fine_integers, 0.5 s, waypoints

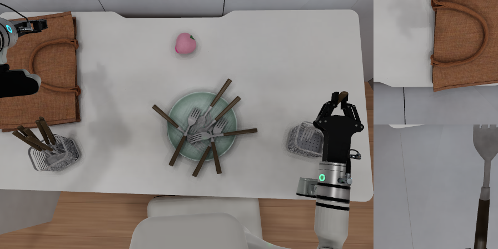R 318 -283 297, 99 -15 3, 14 99 5, 13. L 506 389 303, 58 20 -79, -11 98 17, 61. Camera 158 -9 889, 18 6 -98, -1 -100 -6
31818,-28344,29723,1540,15325,-727,1343,50561,38865,30306,-738,24952,2585,6053

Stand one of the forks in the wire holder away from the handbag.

30434,-30081,30156,1767,14889,-1114,0,50561,38865,30305,-749,24957,2584,6200
